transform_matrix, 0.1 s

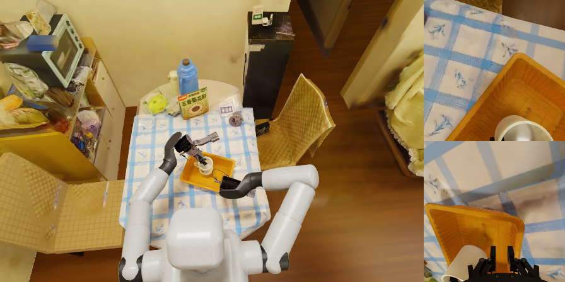R 401 -106 123, 36 8 -93, -88 37 -31, 17. L 568 -16 118, 13 -37 -92, -95 -32 -1, 6. Camera -94 -47 1373, 53 -2 -85, -7 -100 -3
right matrix: -0.321 -0.875 0.362 0.401 -0.925 0.372 0.080 -0.106 -0.204 -0.309 -0.929 0.123; gripper: 0.017
left matrix: 0.289 -0.948 0.133 0.568 -0.874 -0.318 -0.368 -0.016 0.391 -0.010 -0.920 0.118; gripper: 0.006

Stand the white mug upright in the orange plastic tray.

right gripper: 0.018
left matrix: 0.295 -0.949 0.112 0.560 -0.869 -0.315 -0.381 -0.021 0.397 0.015 -0.918 0.091; gripper: 0.000
